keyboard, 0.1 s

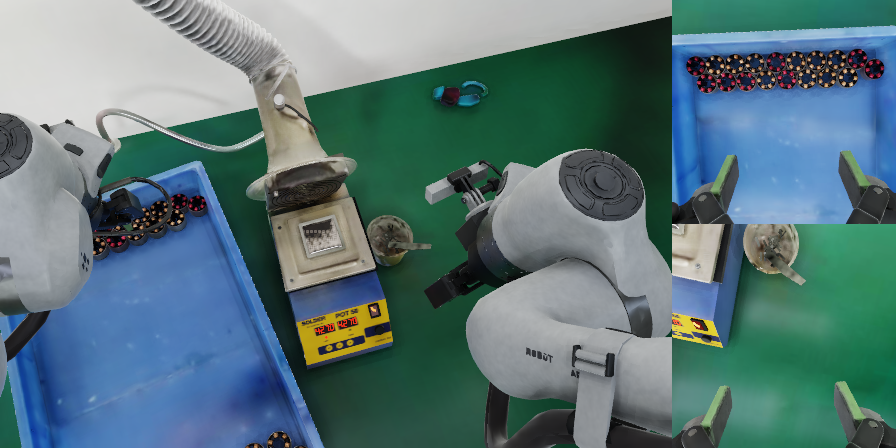R 177 720 337, -11 97 20, 86 -1 51, 90. L -341 718 405, -14 95 28, 90 1 43, 90. Camera 893, 0 86 51, 100 0 0

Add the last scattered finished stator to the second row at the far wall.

-
